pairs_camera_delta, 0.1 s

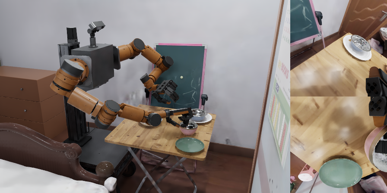R 260 214 1801, 16 96 24, -97 12 19, 2, tips -99 -84 139, -85 -94 131, -54 -99 123, -37 -91 43, -19 -109 35. L 216 39 2014, 55 83 10, 71 -40 -58, 42, tips -96 77 146, -99 120 153, -74 136 149, -37 90 44, -18 109 36. Camera 862, 0 -94 -34

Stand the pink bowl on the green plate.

R: position x=+0 y=-1 z=+0 grip=-1 thumb thumb_x=+0 thumb_y=+0 thumb_z=+0 index index_x=+0 index_y=+0 index_z=+0 ring ring_x=+0 ring_y=+0 ring_z=+0 little little_x=+0 little_y=+0 little_z=+0 | L: position x=+0 y=+0 z=+0 grip=-1 thumb thumb_x=+0 thumb_y=+0 thumb_z=+0 index index_x=+0 index_y=+0 index_z=+0 middle middle_x=+0 middle_y=+0 middle_z=+0 ring ring_x=+0 ring_y=+0 ring_z=+0 little little_x=+0 little_y=+0 little_z=+0
